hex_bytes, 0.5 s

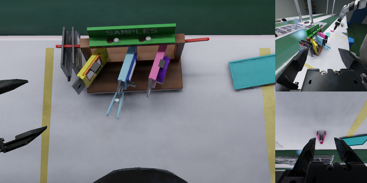R 369 797 169, 0 97 24, -100 -1 2, 48. L -183 665 125, 88 26 41, 42 -2 -91, 82. Camera 847, -1 98 22, 100 1 0

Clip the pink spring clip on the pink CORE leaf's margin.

8097DF80D8027F37FC6A1800800800800800800001
